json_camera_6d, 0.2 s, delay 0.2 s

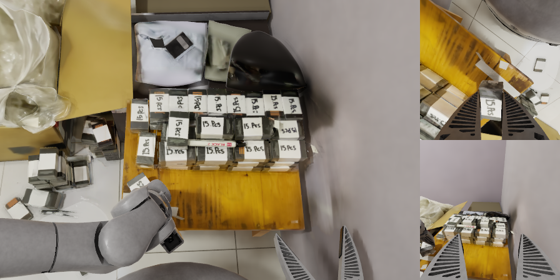R 189 180 707, -14 -73 67, 99 -8 12, 119. L -145 141 910, -14 5 99, -79 59 -14, 46. Camera 967, 11 -37 -92
{"right": {"position": [0.189, 0.180, 0.707], "rotation": [0.033, -0.676, -0.736, 0.989, -0.083, 0.120], "gripper": 0.119}, "left": {"position": [-0.145, 0.141, 0.910], "rotation": [0.593, 0.805, 0.038, -0.794, 0.591, -0.142], "gripper": 0.046}}

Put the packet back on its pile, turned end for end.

{"right": {"position": [0.189, 0.180, 0.707], "rotation": [0.033, -0.676, -0.736, 0.989, -0.083, 0.120], "gripper": 0.119}, "left": {"position": [-0.162, 0.122, 0.905], "rotation": [0.353, 0.935, -0.040, -0.935, 0.350, -0.059], "gripper": 0.000}}
